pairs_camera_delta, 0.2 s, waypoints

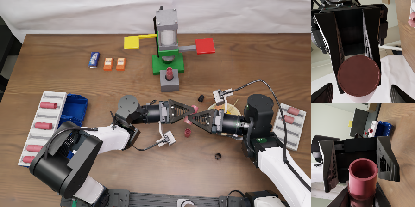R 111 46 673, -94 -13 31, 28 20 94, 25. L 104 23 680, 99 -8 -10, 11 13 99, 58. Camera 856, -8 -42 -90

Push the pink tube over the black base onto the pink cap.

R: position x=+0 y=+0 z=+2 rotation rx=-0.3 ry=+0.1 rz=-0.1 grip=-6 | L: position x=+1 y=-4 z=+1 rotation rx=+0.3 ry=+0.0 rz=-0.4 grip=-1
